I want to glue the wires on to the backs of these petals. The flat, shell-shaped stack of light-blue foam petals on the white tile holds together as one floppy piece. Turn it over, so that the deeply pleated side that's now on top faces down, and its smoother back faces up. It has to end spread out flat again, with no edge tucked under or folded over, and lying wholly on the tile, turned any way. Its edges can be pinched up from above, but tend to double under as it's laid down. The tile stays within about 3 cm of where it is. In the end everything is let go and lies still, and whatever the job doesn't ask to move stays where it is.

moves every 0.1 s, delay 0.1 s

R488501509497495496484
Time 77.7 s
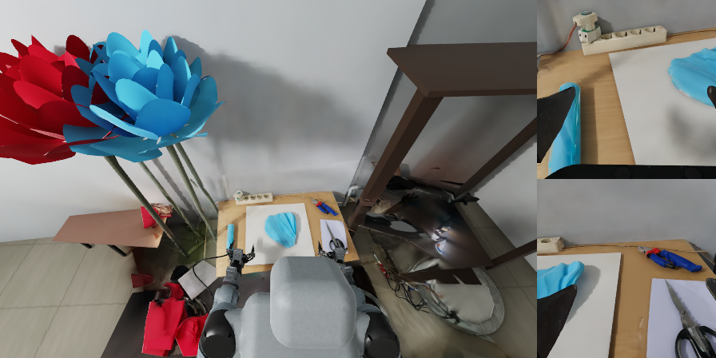C551 R577775372488526596599502512102e603752211 L469778371515529594599501484102e444752210

R476502519493490493484
R481496516496492495488
R481496516497492495481
R474504519494489492484
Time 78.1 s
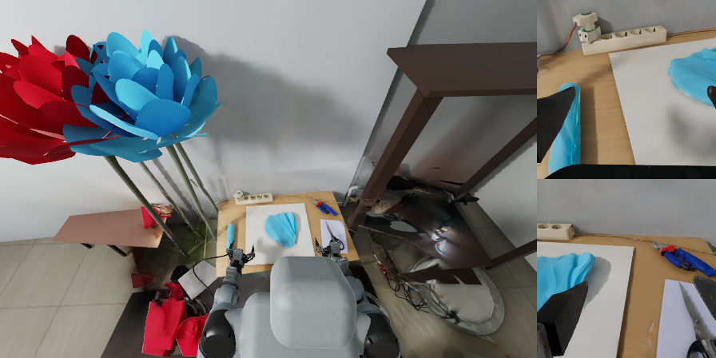C551 R570776377481534592597496522083e608756220 L469778371515529594599501484102e444752210

R481499516497492494489
R481501516497492494483
R475507519494488492485e527504549
R482501516497492495490e525500539
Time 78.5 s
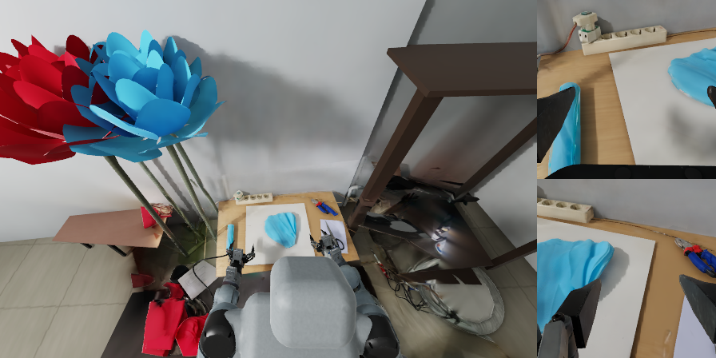C551 R561778384472543586593488536062e615760234 L469778371515529594599501484102e444752210

R483503516497492494484
R475509518495488492486
R483503517498492494491
R483506516497492494486
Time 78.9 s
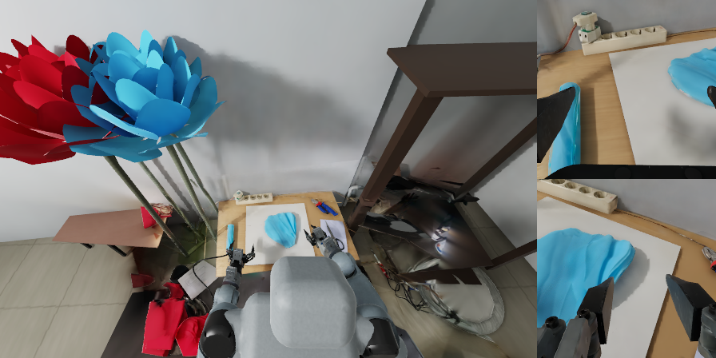C551 R553779391465550579585482549044e624759254 L469778371515529594599501484102e444752210

R475511518495488492488e554456575
R487506517498492491492e537465557
R485508516498492492488
R475513517496488492489
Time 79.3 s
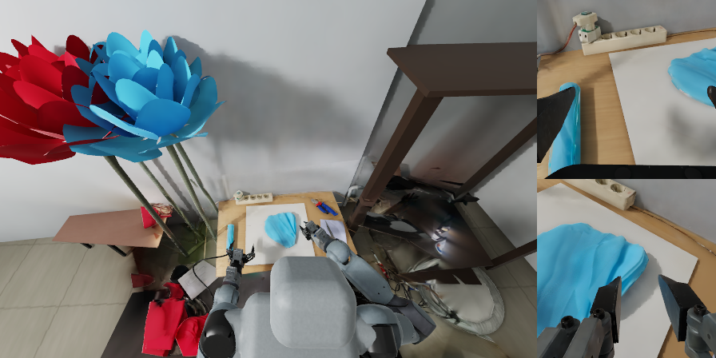C551 R545782396461557572577477560030e637748276 L469778371515529594599501484102e444752210

R485507517498491493492e509473547
R486509517497492493489e504474545
R480513519497489491491
R484508517498492493494
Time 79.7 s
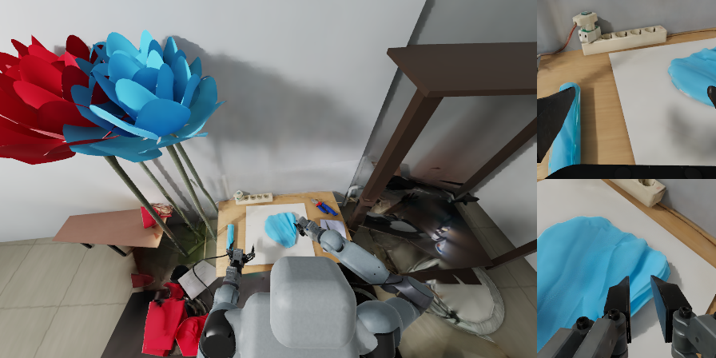C551 R536786403456564563564473572016e638738295 L469778371515529594599501484102e444752210

R485510517498492493494e491482536
R480514519497489492495
R484509517498491494500
R486510518499492494500
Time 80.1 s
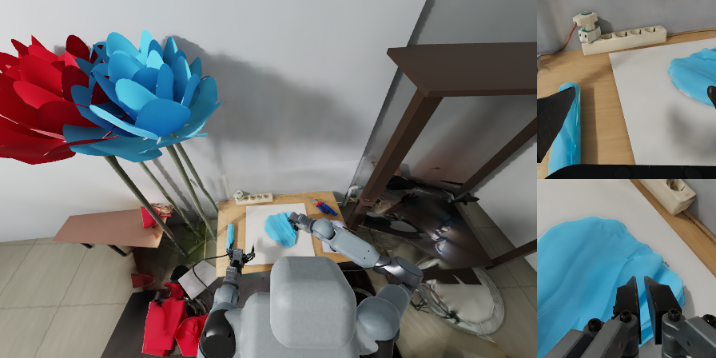C551 R528790409454571554550470581008e633732311 L469778371515529594599501484102e444752210

R480514520498489492500e479478540
R483511517498491494500e482476535
R488512520499493493500
R485519518498492493500
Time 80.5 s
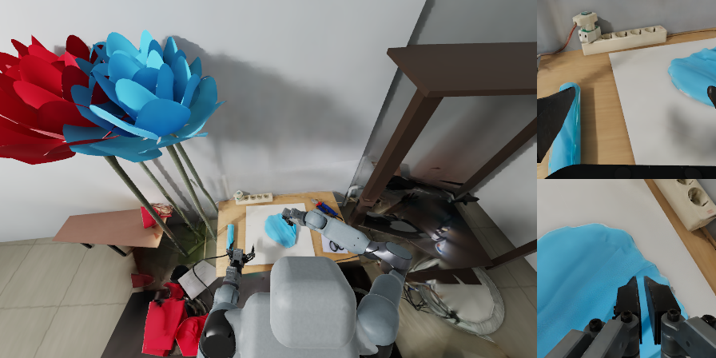C551 R520794415454576546536468588007e625725324 L469778371515529594599501484102e444752210

R482516517499491494500
R495511513499496496500
R497510510499497497492e488487514
R494510508499496497492e486486515
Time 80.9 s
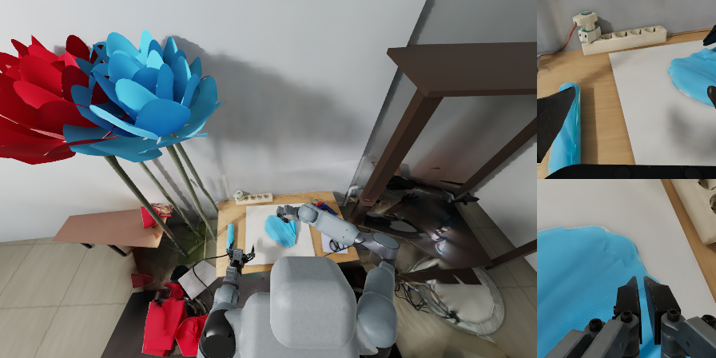C551 R514800420455580540525468591005e616722332 L469778371515529594599501484102e444752210

R494509509500496496500
R496508508500497497500
R497507506500498498500
R498505505500498499500
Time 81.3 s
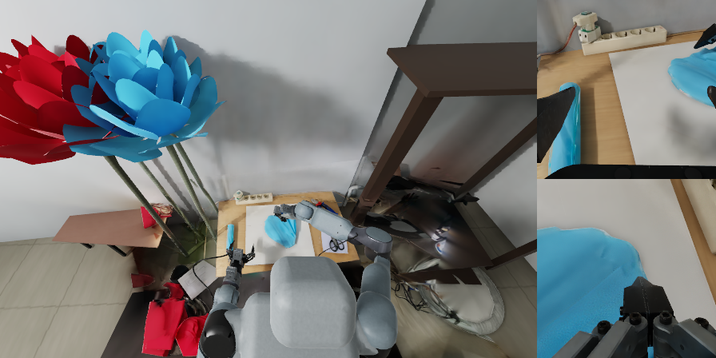C551 R511803423456581537519468593000e611719337 L469778371515529594599501484102e444752210

R497505504500498499500
R497505505500498498500e491491508
R496505505499498498500e490490509
R500502505
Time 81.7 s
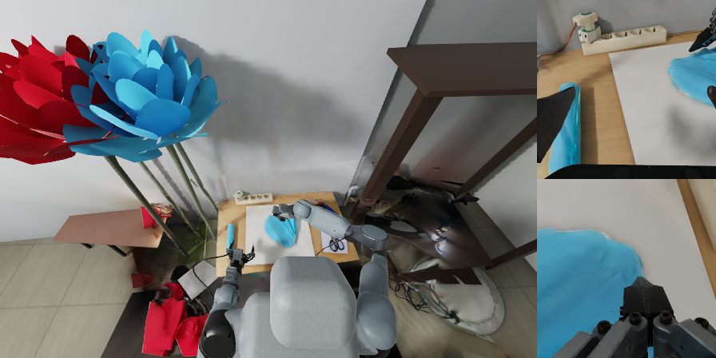C551 R509805424456582535515468594000e608717339 L469778371515529594599501484102e444752210

R502501502
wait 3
R501502500
R502504499
R502506498
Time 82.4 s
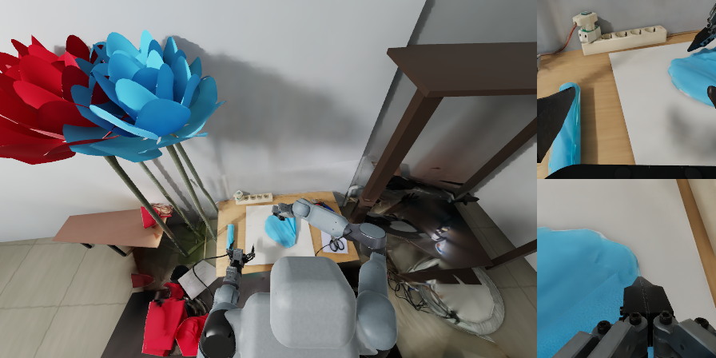C551 R509806425456583535515468594000e606716340 L469778371515529594599501484102e444752210

R502507498501499500500
R501507498
R501507499
R500507500e497497502
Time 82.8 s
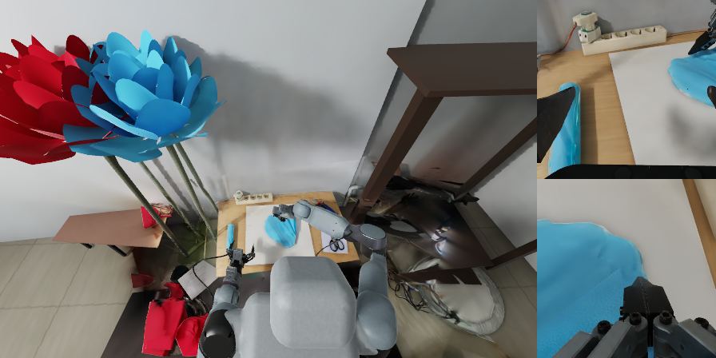C551 R509808424456583535514467594000e607717339 L469778371515529594599501484102e444752210

R500506500e497496503
R500505501
R499504501
R499505500
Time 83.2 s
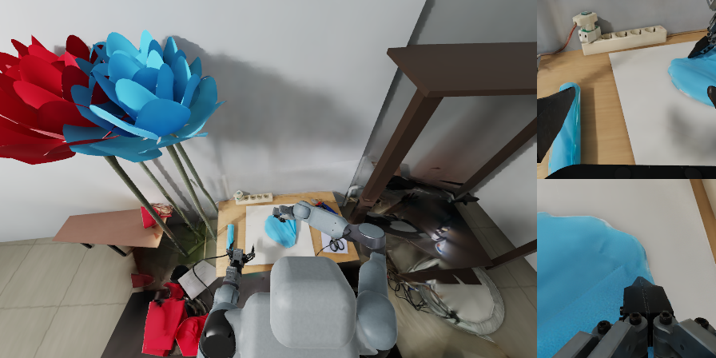C551 R510810425456583535514467593000e606716340 L469778371515529594599501484102e444752210

R500507499
R500505499
R500500500
hold
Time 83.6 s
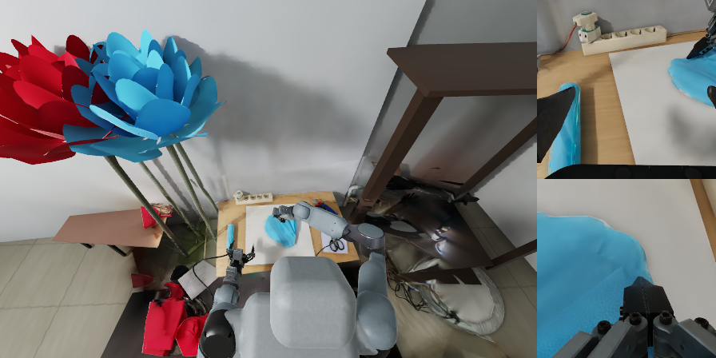C551 R509811425456582536514467593000e605717340 L469778371515529594599501484102e444752210

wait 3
R501502503499502501500
R502504506498504501500
R508503513496511503500
R512502519494516504500
R519502522494517505500
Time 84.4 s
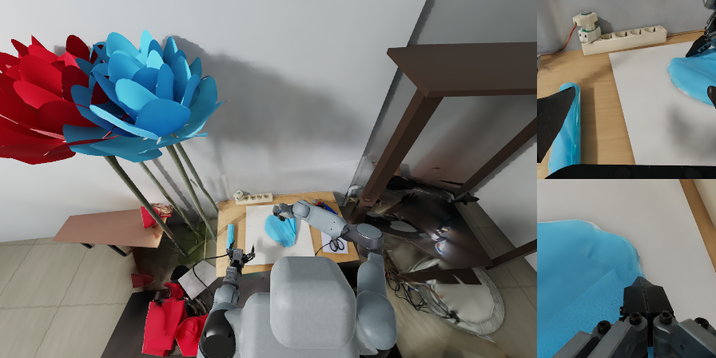C551 R510811428457583536524472593000e604718340 L469778371515529594599501484102e444752210

R522502522494517505500
R525503518494518505500
R526503516495518505500
R527504512495518506500e508503495
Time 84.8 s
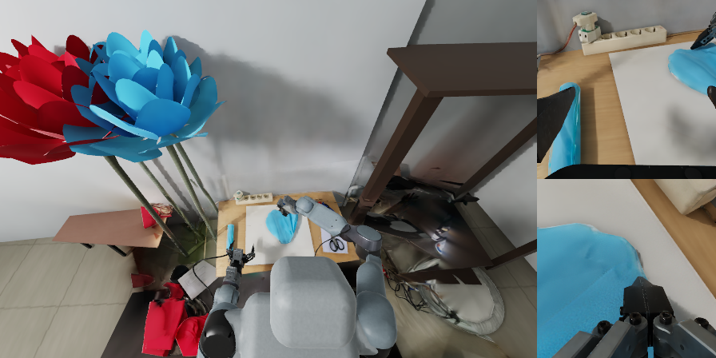C551 R517811436460583539548483586000e603721339 L469778371515529594599501484102e444752210

R528505511494518506500e508501496
R520505507497510502500
R519505504497509502500
R520505501496512503500
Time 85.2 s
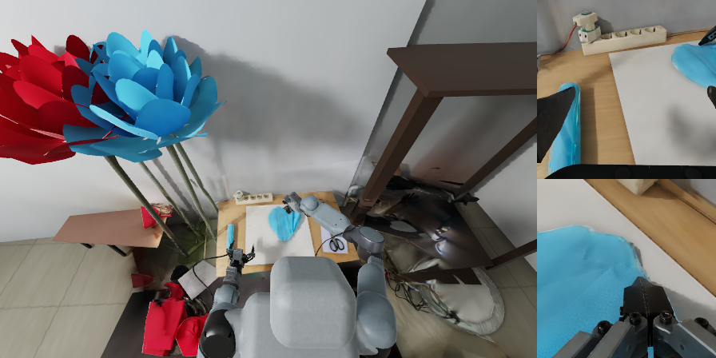C551 R524811440461582542565492576000e606722338 L469778371515529594599501484102e444752210

R522505501496512503500
R513505499498506502500e507493500
R511505498498505501500e507489502
R514506498498505499500
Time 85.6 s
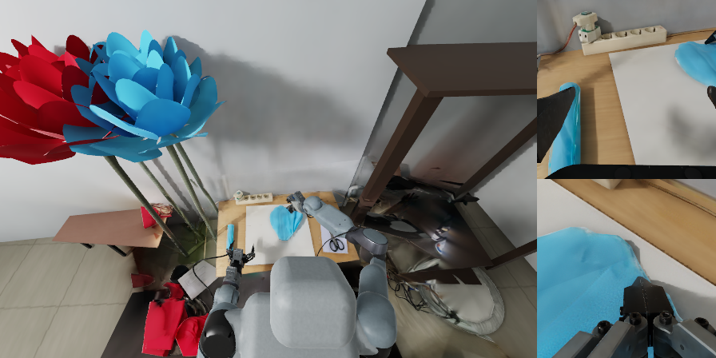C551 R529811440462582543574499567000e608723336 L469778371515529594599501484102e444752210

R514506498498506500500
R513506497498506501500
R513506497498506501500e507493500
R513506496497506501500e506489501
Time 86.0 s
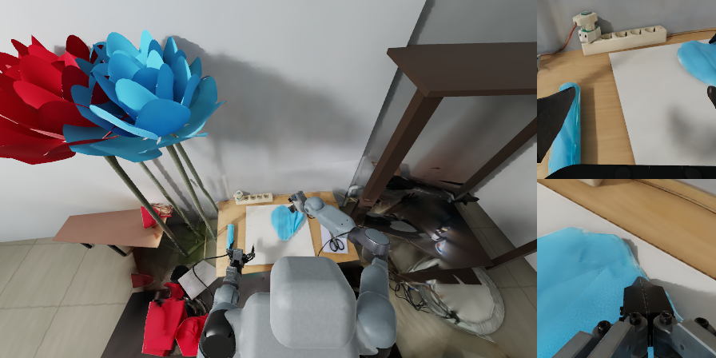C551 R532811440463582545579502561000e610722336 L469778371515529594599501484102e444752210

R512506497498503499500
R509506498
R506506498
R506506498
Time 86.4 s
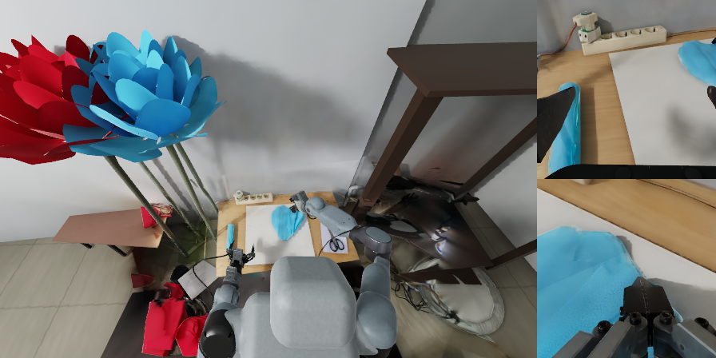C551 R534811440464582544581504558000e611719336 L469778371515529594599501484102e444752210

R505506498
R500500500500500500500
hold
hold
hold
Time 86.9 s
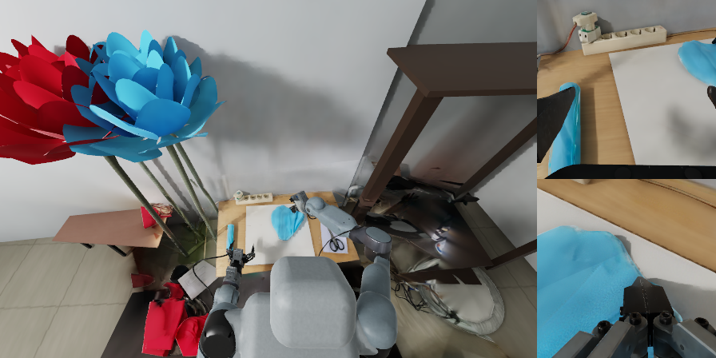C551 R534811440464582544581504558000e612720336 L469778371515529594599501484102e444752210

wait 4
R508501493498506502500
R515501486496513505500
R518503481495515506500
R516503479495515507500e522501485
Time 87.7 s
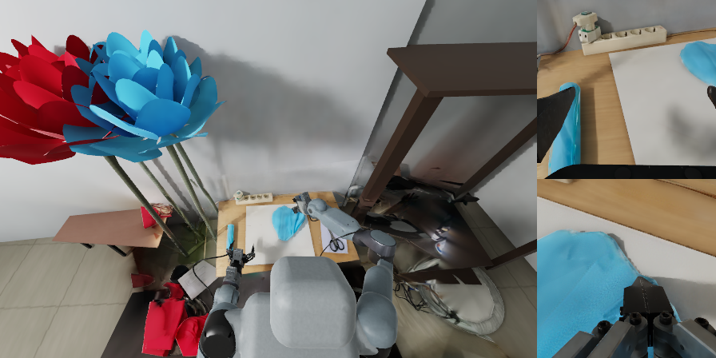C551 R539811438466582546588509547000e616721333 L469778371515529594599501484102e444752210

R516503477495515507500e522497486
R517504477496515505500
R513506475496515506500
R511505473495515507500
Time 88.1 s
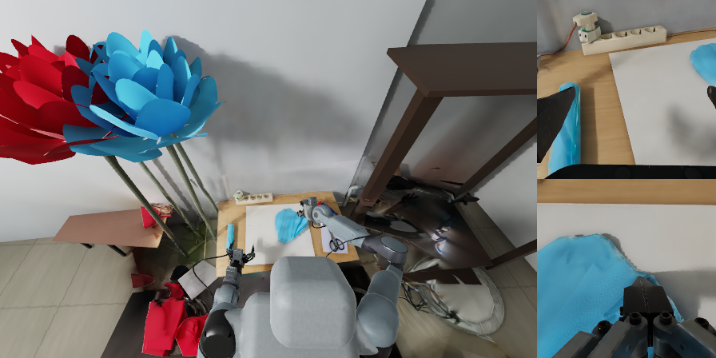C551 R546811430470582549595521524000e625722326 L469778371515529594599501484102e444752210

R510505471495515507500e517504482
R509505470495515507500e516504482
R507506468495515506500
R504506467495515507500
